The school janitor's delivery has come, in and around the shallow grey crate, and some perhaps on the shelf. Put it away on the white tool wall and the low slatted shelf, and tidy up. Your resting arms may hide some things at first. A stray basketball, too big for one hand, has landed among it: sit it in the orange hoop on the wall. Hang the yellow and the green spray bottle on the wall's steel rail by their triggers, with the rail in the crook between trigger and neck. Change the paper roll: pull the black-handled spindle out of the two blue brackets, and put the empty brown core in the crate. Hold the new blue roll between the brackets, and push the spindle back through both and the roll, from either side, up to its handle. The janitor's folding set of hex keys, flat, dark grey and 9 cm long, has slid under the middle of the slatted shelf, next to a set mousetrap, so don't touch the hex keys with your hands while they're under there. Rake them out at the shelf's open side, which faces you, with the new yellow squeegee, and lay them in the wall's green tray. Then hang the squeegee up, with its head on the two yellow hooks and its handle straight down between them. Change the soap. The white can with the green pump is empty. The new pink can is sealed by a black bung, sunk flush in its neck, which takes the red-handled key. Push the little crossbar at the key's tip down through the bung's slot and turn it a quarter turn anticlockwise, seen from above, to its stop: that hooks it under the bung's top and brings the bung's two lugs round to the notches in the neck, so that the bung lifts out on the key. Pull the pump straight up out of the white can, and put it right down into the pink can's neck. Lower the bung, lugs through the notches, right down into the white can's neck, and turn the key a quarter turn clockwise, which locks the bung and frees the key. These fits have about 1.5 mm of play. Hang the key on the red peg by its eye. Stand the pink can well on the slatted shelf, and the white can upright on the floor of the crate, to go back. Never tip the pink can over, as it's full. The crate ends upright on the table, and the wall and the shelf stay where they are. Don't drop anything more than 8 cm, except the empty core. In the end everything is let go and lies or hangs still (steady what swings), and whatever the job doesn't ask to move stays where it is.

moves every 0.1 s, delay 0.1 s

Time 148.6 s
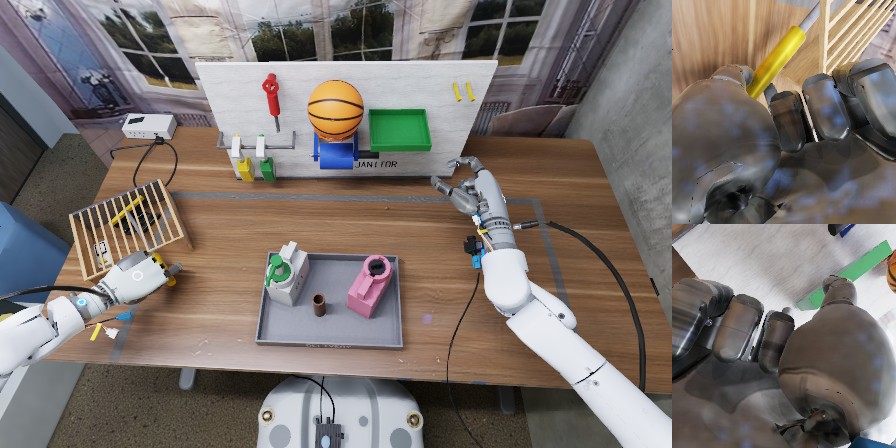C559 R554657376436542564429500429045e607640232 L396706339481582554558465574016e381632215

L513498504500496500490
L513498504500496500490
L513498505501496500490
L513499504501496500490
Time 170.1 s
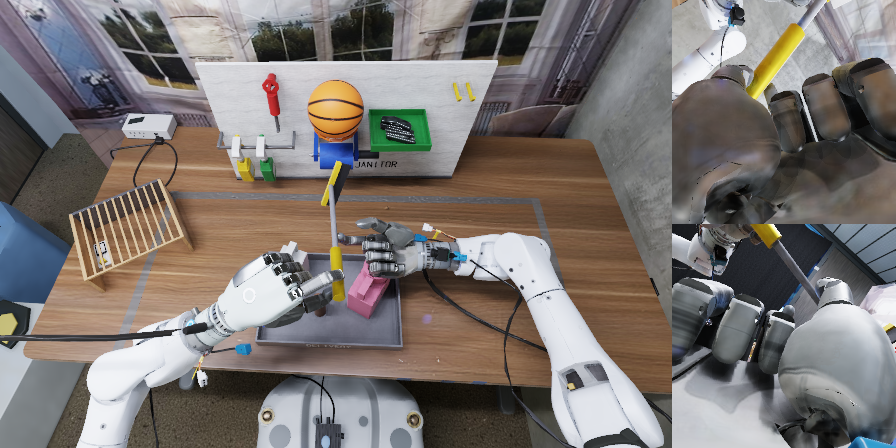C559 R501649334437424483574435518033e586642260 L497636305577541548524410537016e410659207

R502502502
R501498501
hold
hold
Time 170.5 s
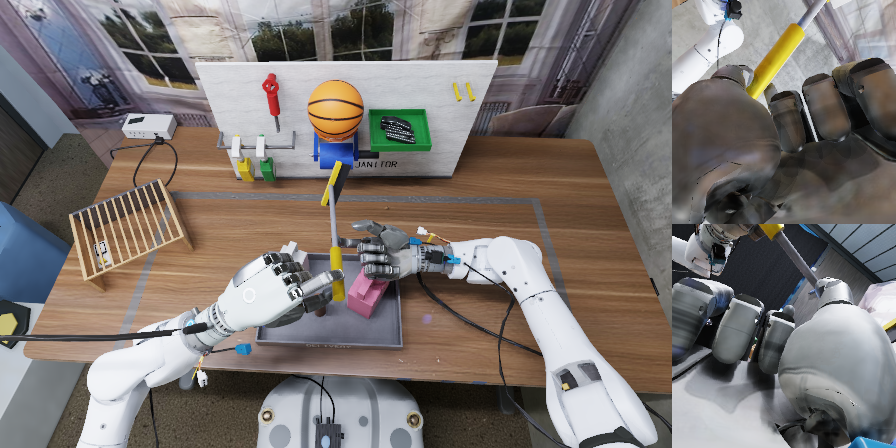C559 R501649335437424484573434518033e585643259 L497636305577541548524410537016e410659207

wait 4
R493490497
R486481495499501499500
R483477493
R485479493
R492488496e506497499
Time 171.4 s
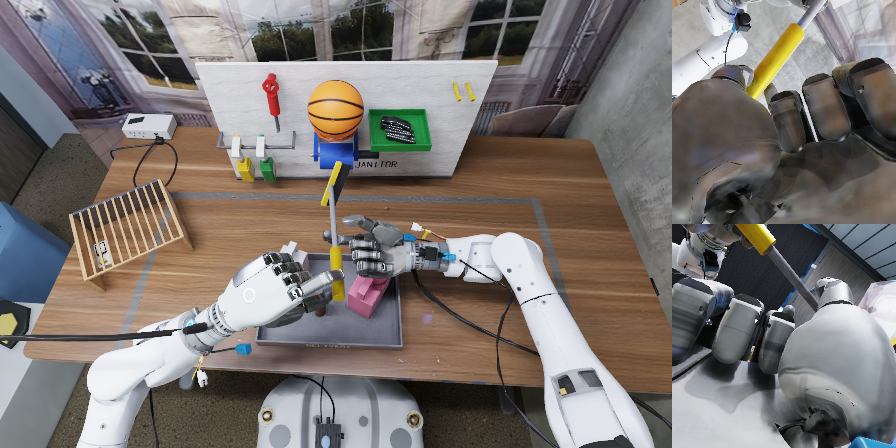C559 R496643334435425485572434518033e585644258 L497636305577541548524410537016e410659207

R497495499e508494501
R498505499499500499468
R497502498499499500468
hold
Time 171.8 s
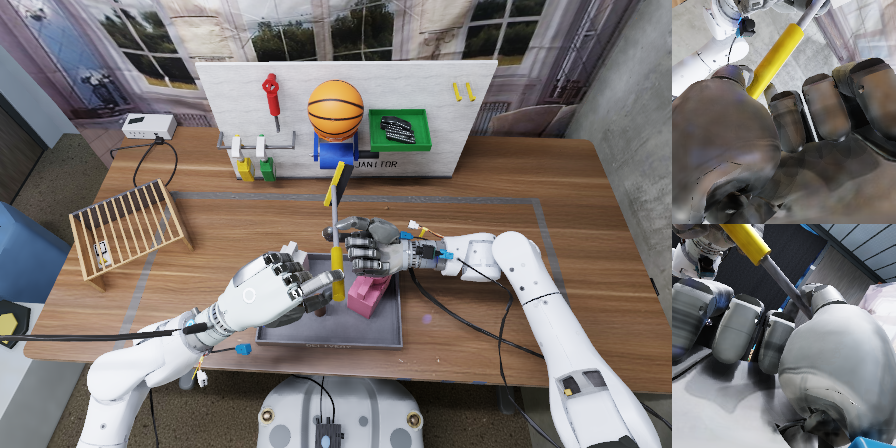C559 R495641333436425485573434518007e586644257 L497636305578541548524410537016e410659207

hold
hold
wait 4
L500500500500500500528
L500500500500500500528
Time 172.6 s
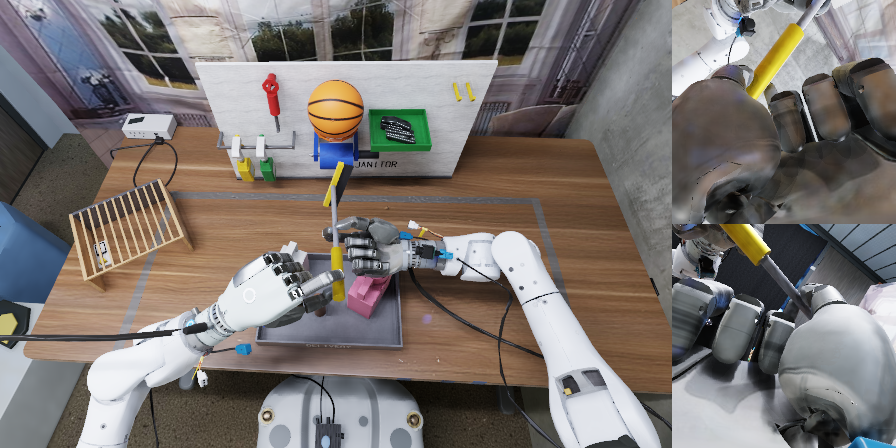C559 R495641333436425485573434519007e586644258 L497636305578541548524410537019e410659207

L500500500500500500520
R502499502
R502499502
R501499502
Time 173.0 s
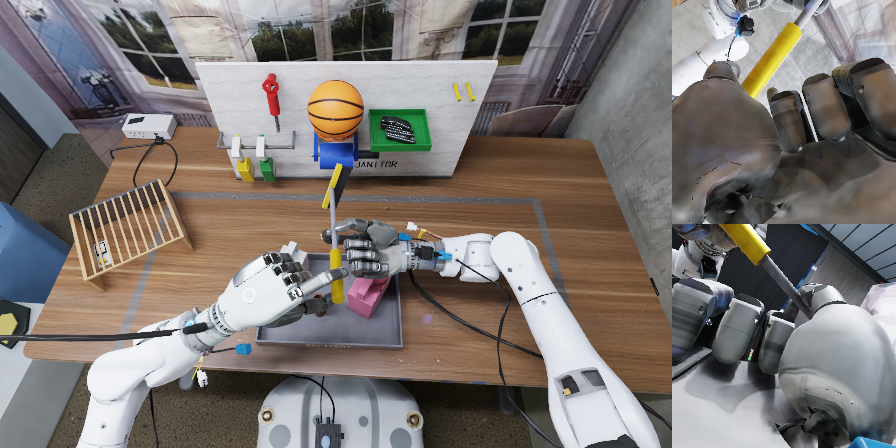C559 R494641332436425485573434519007e586644258 L497635305578541548524410537038e410659206

hold
L488494492
L476488485
R513502511507508492496 L474492488498499500500
R526505521514515483496e533490483 L478497494496498500500
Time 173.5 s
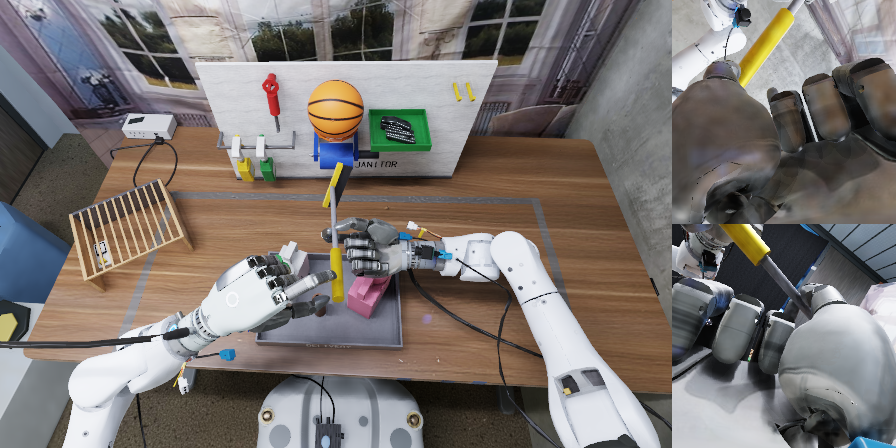C559 R496642335432428485570430514007e589643256 L490631301578540548523410537038e406657203

R534504525517517480496e538487479 L479502508492495498500
R529505522517516480496 L478506519488493497500
R527506520516516481496 L469511533480490494500
R529505522516517481496 L460513542475488491500
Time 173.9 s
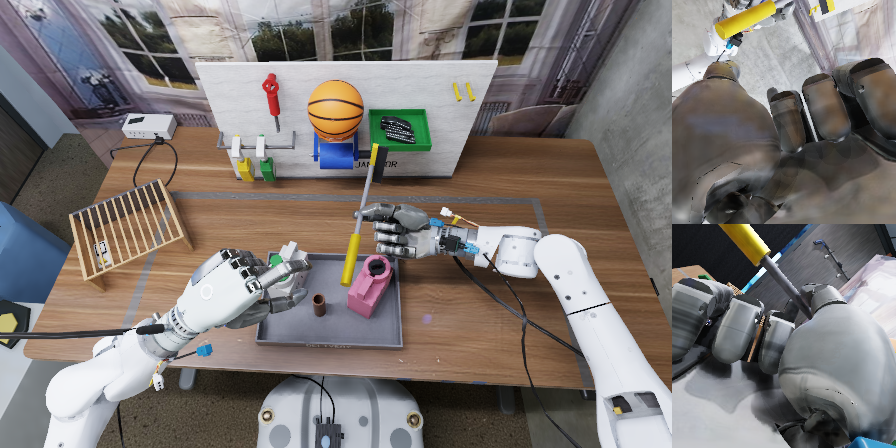C559 R510645346411455492545413480007e600640248 L481631309576543548513417554038e403654200

R529504522517516481496 L456516547473486490506
R528504521517516481496 L456516547472486490506
R528505522516517481496 L456514546472486490505
R527505521516516481496 L457513547473486491500
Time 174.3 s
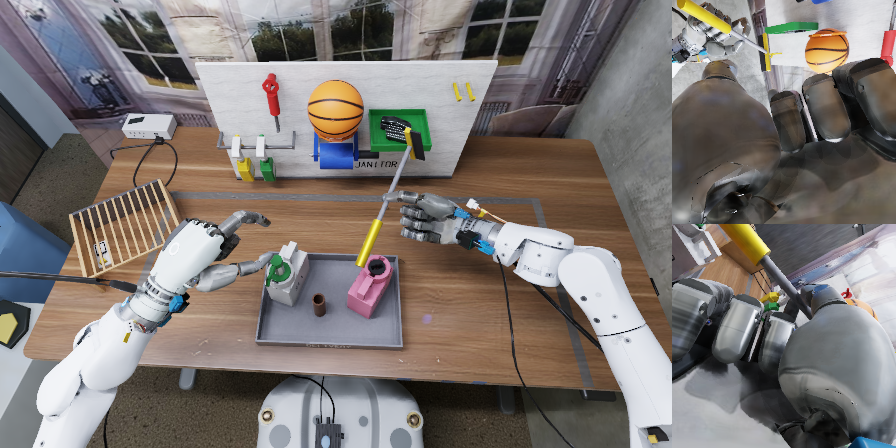C559 R523648357402483509511413452006e605639239 L462637329574551544488446583044e400652201

R528505521516516480496 L458509547473486490500
R528505522516516480496 L457506548474486490500
R527506522516516481496 L457505548474486490500
R526507521516516482496 L457504549474486490500
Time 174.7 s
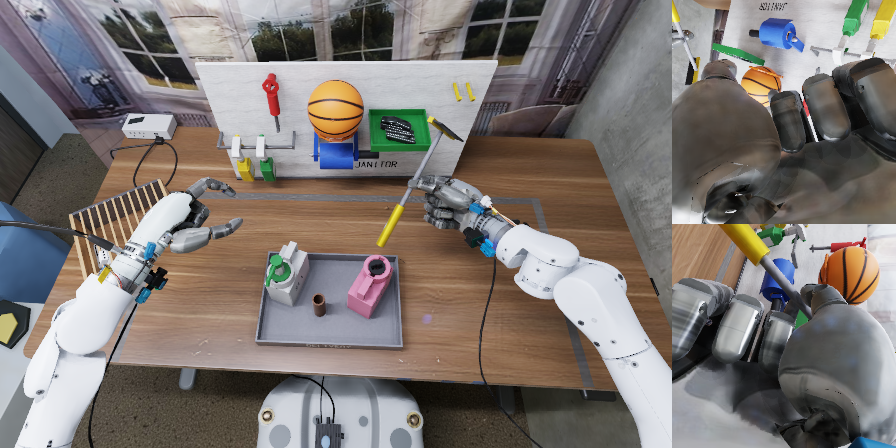C559 R537649367406508532472430435006e607640234 L445643348574557537464487592045e398651208

R522508519514515483496 L475498529486492494500
R520508517513514484496 L493494511498498499500
R518507517512513485496 Le496496501
R518508517511512486496 Le496497500
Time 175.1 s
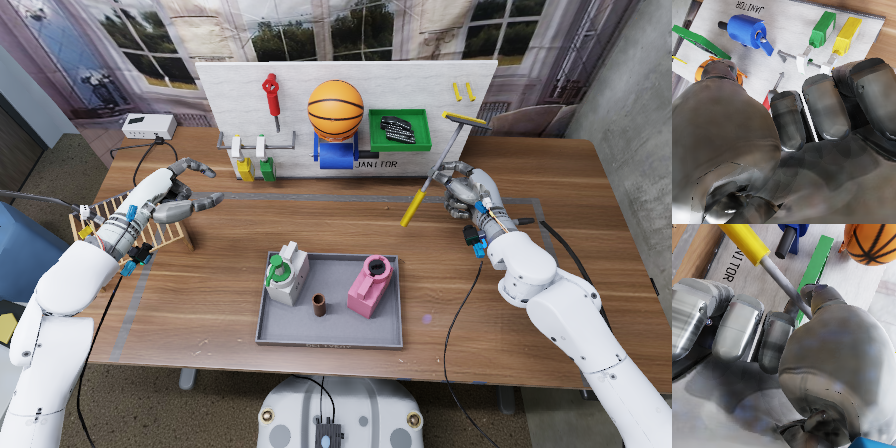C559 R548651376419521555442455432006e605643233 L439642356574557535457500590045e396650217

R520509518511512485496 L501502499
R522509520512513485496 L501503499
R523510521513514484496 L501502499
R524511522514515483496
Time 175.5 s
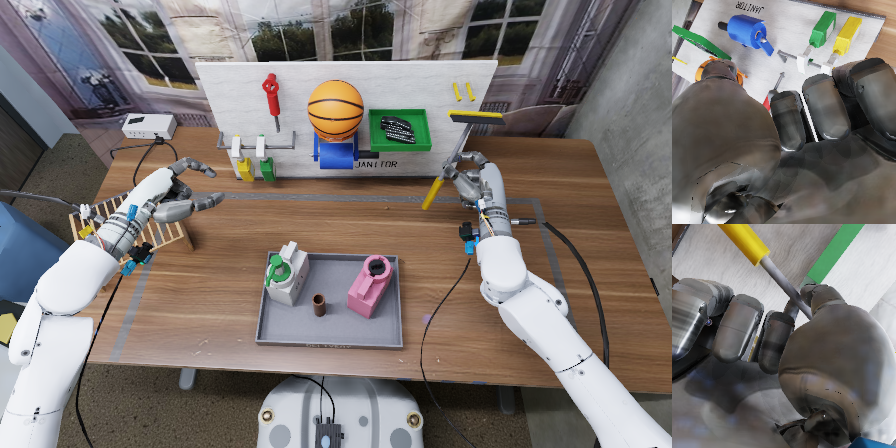C559 R557653383435526571424479438006e600646236 L439642356574557535457500591045e395649217

R518510522510511487496
R511508522505507492496
R506502529503504496496
R501499536
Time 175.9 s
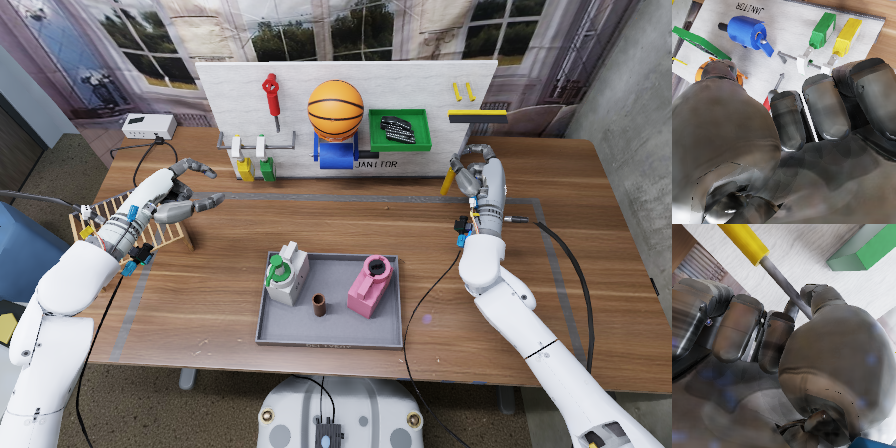C559 R564656392450526583414499448006e593648243 L439642356574557535457500591045e395649216

R500499524
R502499508
hold
hold
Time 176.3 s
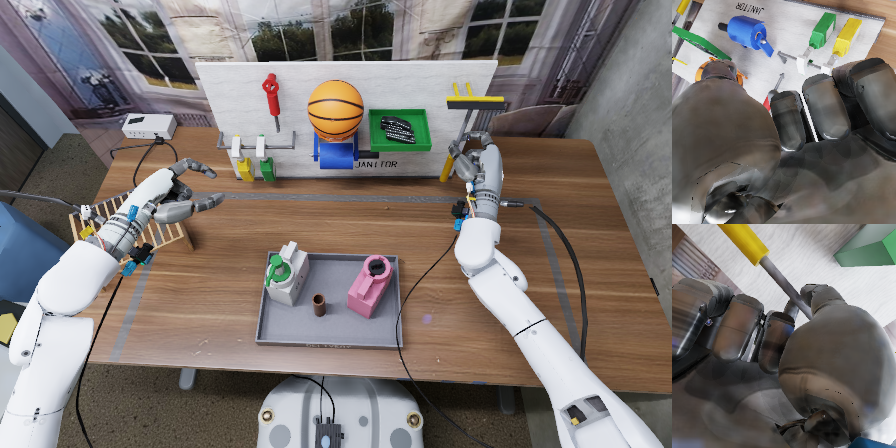C559 R564655399451525583414500449006e589647250 L439642356574557535457500591045e395649216

hold
R498501510499499500496
R498500520
R498497524499499501496
R499497523499498500496
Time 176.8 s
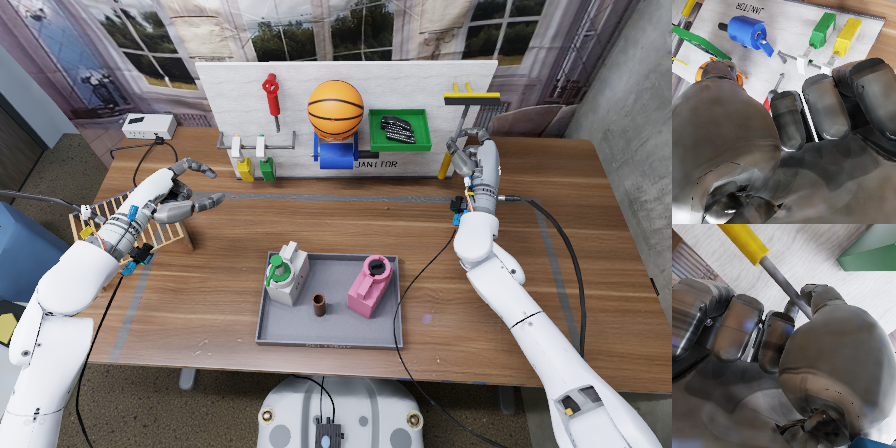C559 R563656404450526582415499448006e587646253 L439642356574557535458500591045e395649216

R500499518
R500500513
R499506508499500500497
R499511505
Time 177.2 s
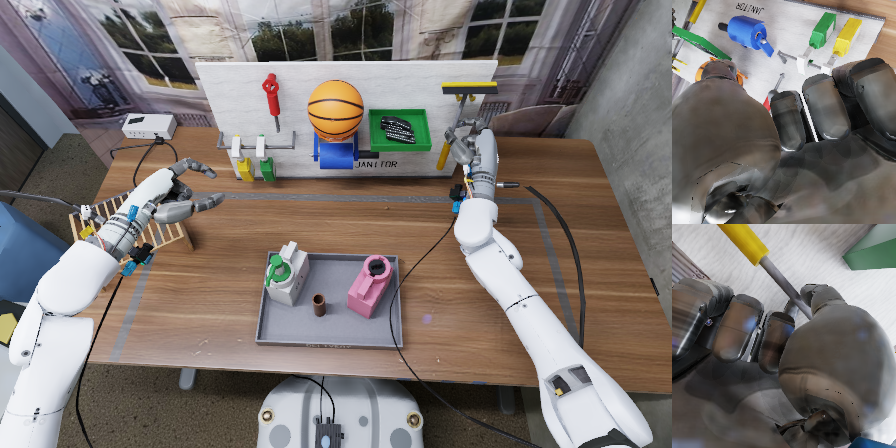C559 R563656411448527581415499447006e583644259 L439642356574557535458500591045e395649216

R500513502
R499513501
R499507500
R500506500
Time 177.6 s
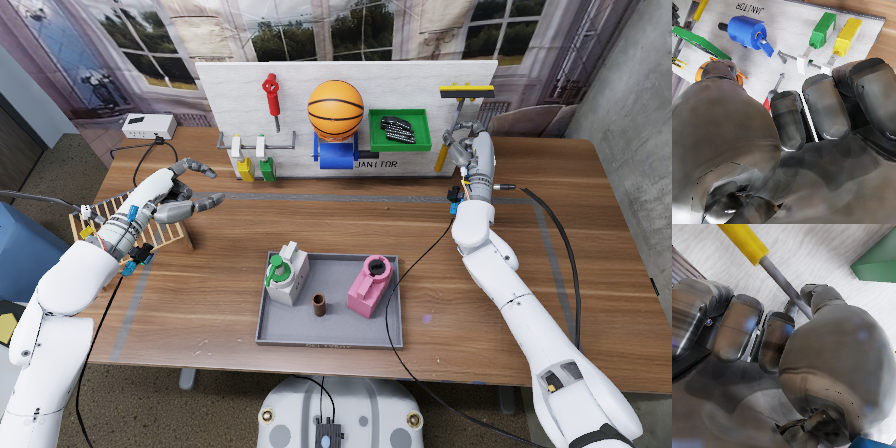C559 R563659412448526581415499447006e581644261 L439642356574557535458500591045e395649216

R500506499
R500506499
R499506499
R499506499
R500506499
R500506499
R499502500
R500499502498499500497
R500500504
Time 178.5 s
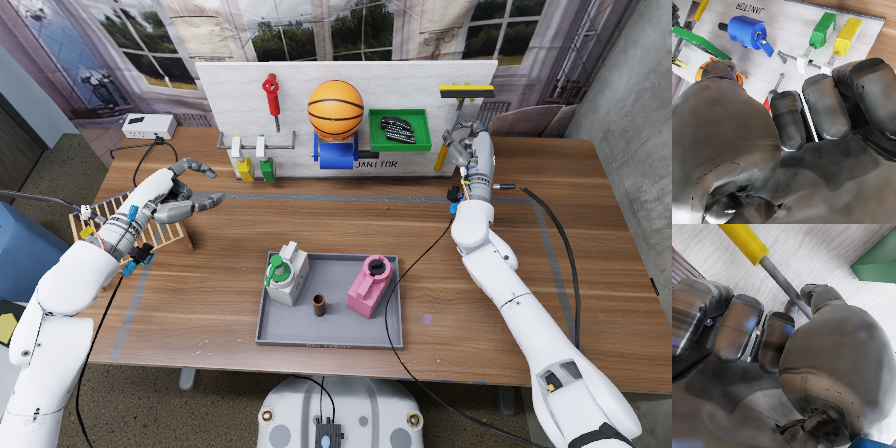C559 R563659412448527581416498446006e581643261 L439642356574557535458500591045e395649216

R500501506498500500497
R500504504
R499504502
hold
